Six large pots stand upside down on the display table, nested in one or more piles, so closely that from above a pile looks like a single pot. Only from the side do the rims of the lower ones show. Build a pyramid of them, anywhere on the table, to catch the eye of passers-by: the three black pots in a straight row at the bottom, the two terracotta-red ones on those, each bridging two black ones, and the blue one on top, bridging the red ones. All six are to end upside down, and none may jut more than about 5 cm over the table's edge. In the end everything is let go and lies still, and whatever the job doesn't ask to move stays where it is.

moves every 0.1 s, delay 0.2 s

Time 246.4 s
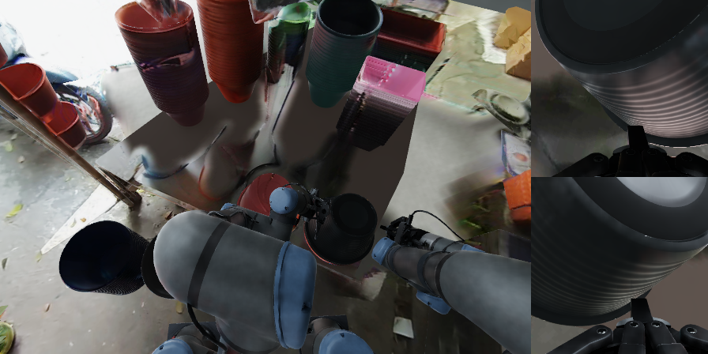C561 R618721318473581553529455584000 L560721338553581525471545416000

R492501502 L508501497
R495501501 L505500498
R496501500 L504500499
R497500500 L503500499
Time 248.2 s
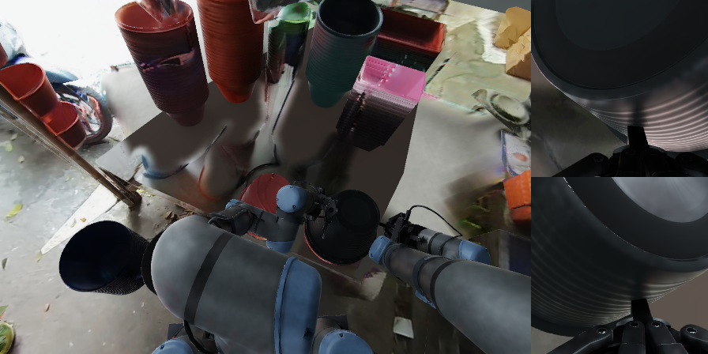C561 R615713320474581552529455584000 L564713338552581525471545415000

R506430510 L512429508
R508430514 L515430511
R510431516 L516430513
R511441519 L517441515
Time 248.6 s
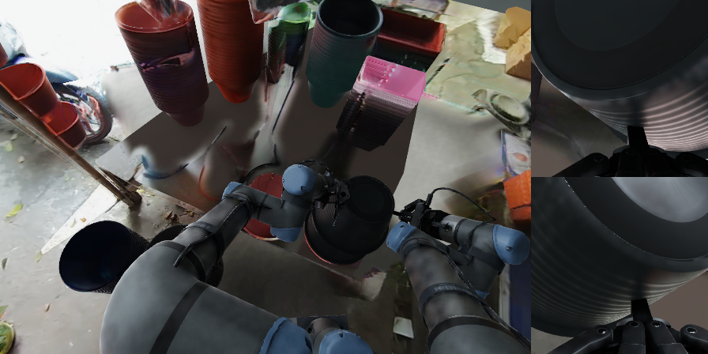C561 R618689323474581552529455584000 L566689341552581525471545415000

R511451518 L517450514
R508469514 L514468511
R505479510 L511478506
R501491505 L507491501
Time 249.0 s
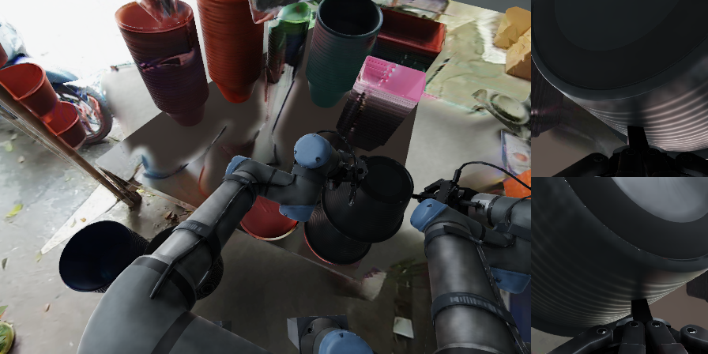C561 R622668329474581552529455584000 L571669347552581525471545415000

R499496502 L505496499
R497500500 L504500498
R497500500 L504500498
R497500500 L504500497
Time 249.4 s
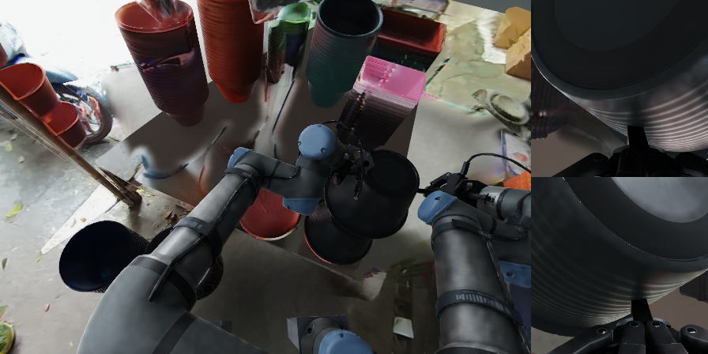C561 R624665331474581552529455584000 L572665349552581525471545416000

R497500500 L504499497
R498499501 L504499497
R498499501 L504499497
R501495504 L507494501
R503491508 L510490505
R513482520 L519482517
R520477530 L526477526
R530483543 L537483539
R535494549 L541494545
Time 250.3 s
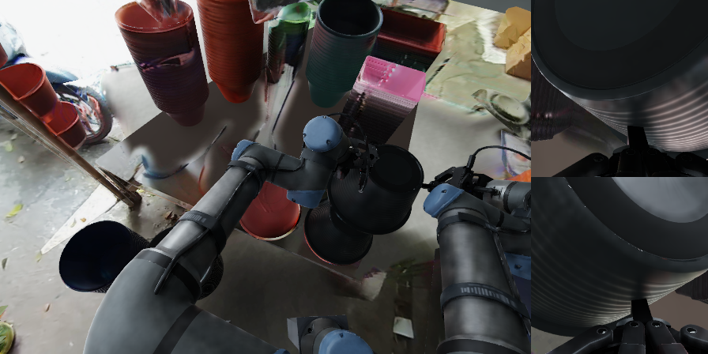C561 R627660336474581552529455584000 L576661354552581525471545416000

R539513554 L546514550
R540524555 L547524550
R538537554 L546538549
R536542552 L544543546
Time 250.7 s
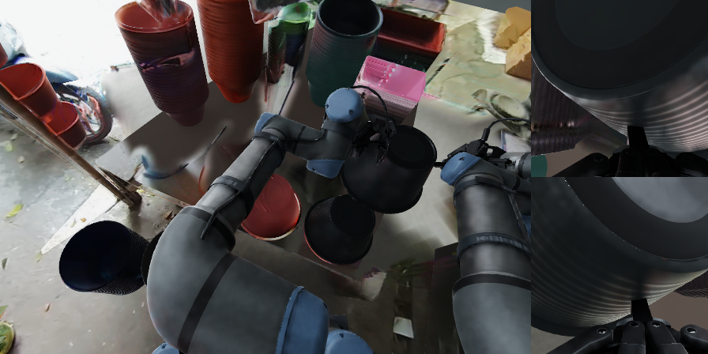C561 R641660353474581552529455584000 L590660372553581526471545416000

R532552546 L540552541
R529557542 L538557537
R523564535 L532564530
R520567531 L528567526
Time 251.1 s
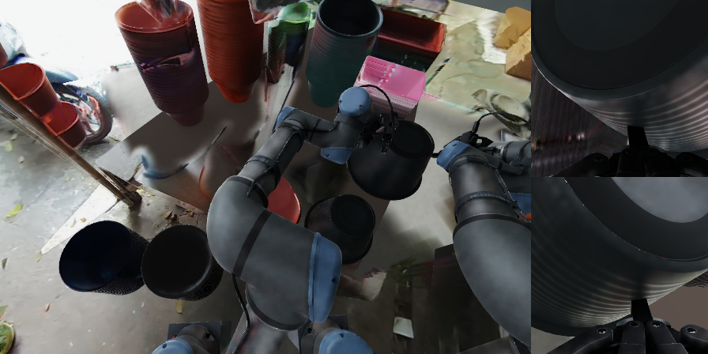C561 R655676372474581552529455584000 L604676390552581525471545415000

R514572524 L523571518
R512574520 L520574514
R507573513 L515573508
R504570510 L513571505
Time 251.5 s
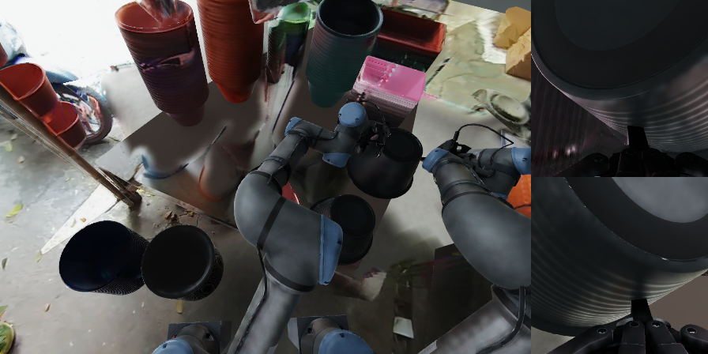C561 R663701382474581552529455584000 L612701400552581525471545415000

R500557506 L509556502
R500545505 L508545500
R499528504 L507527498
R498520503 L507520497
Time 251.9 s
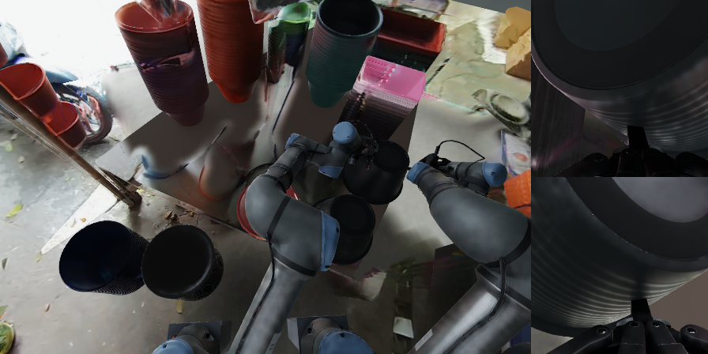C561 R666725385474581552529455584000 L615725403552581525471545415000

R497512502 L506511497
R497510502 L506509497
R497505502 L506504496
R497502502 L505501496
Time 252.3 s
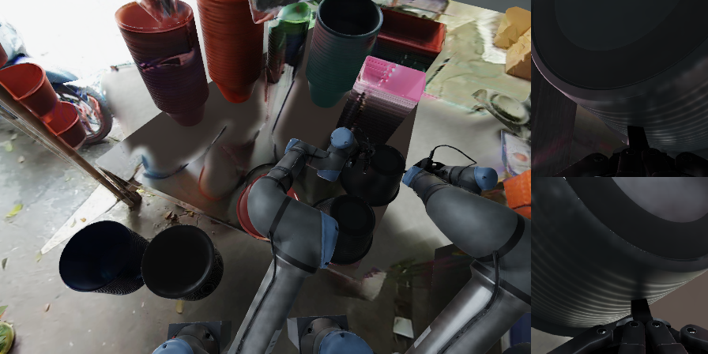C561 R666732386474581552529455584000 L615733404552581525471545415000

R497500501 L505499496
R497500501 L505500496
R497501501 L505499496
R497501501 L505499496
R497501501 L505499496
R497500501 L505499496
R500500500 L502499497
R504500499 L498499499
R508500497 L495498500
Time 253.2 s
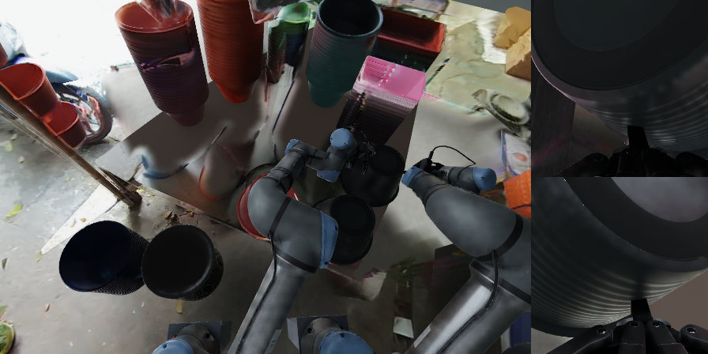C561 R666733386474581552529455584000 L615734404552581525471545415000

R510501496 L490496504
R513497495 L487493505
R514494495 L486491505
R508485492500499500500 L487482499500499500500
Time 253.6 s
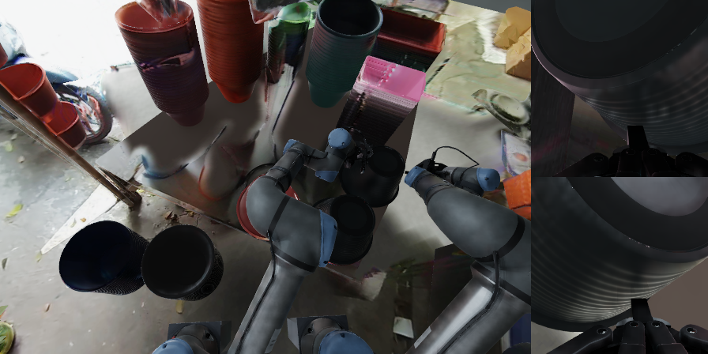C561 R669732385473581552529455584000 L613733404553581525471545415000

R499477490 L489476493
R485469478499498500500 L481469478499498500500
R478469468497498501500 L472469468498498500500
R469471457496498501500 L462470455496497501500
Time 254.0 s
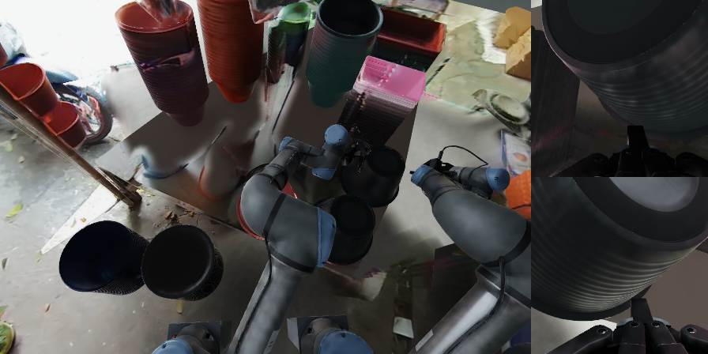C561 R670727382473581552528455585000 L608727402552581525471544415000

R467473453496498501500 L459472451496497501500
R464476450496497501500 L456475446496497501500
R463478450496497501500 L455477446496497501500
R463481449495497501500 L455480445496497501500
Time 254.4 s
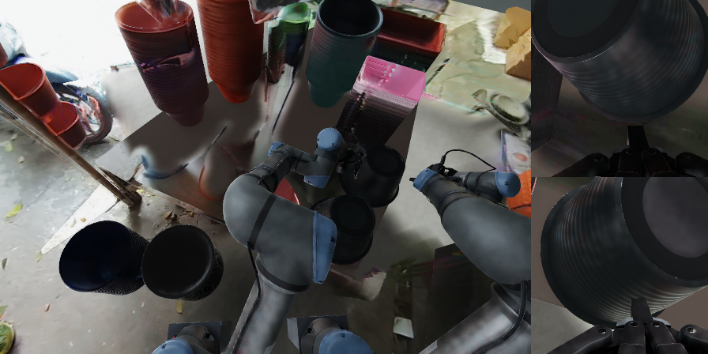C561 R659717367470583547526460588000 L595717386551583523474540412000

R463482449495497501500 L455481446496497501500
R463482450495497501500 L455482445496497501500
R462483449496497501500 L455482445495498501500
R462483449496497501500 L455483445495498501500
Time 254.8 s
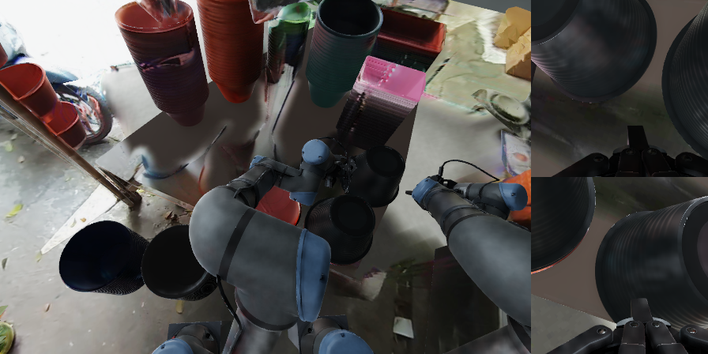C561 R645710348467585541524466591000 L578710365548585520477534409000

R462484450496497501500 L455483446495497501500
R467486457496498501500 L461486452496497501500
R472489463496498500500 L467488459497498500500
R482494475 L478494473
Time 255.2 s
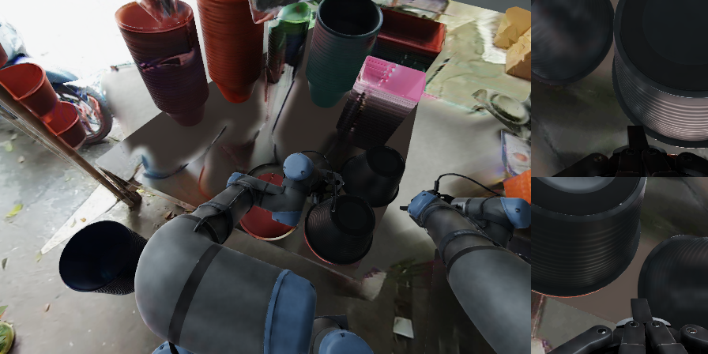C561 R631704330464587535521471593000 L561705345546587516479528406000

R488498483 L485497482499499500500
R495500493 L494500492
R498499497 L497499497
hold
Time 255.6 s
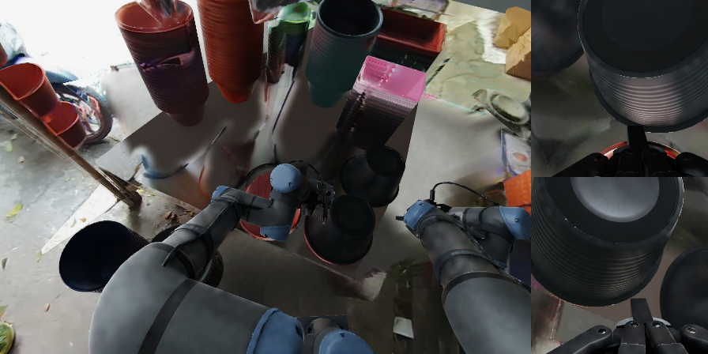C561 R625702321464588532520474595000 L554702335546588514481526405000

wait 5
R499506500 L500506500
R499512501 L500512500
R497527501 L502527499
R495536501 L503536499
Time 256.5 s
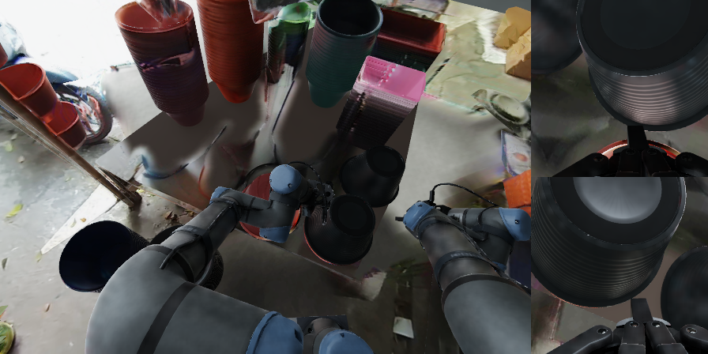C561 R624704320464588532519474594000 L553704335546588515481526405000

R491543502 L507543498
R490543503 L509543497
R487537503 L513537496
R485529502 L515529495
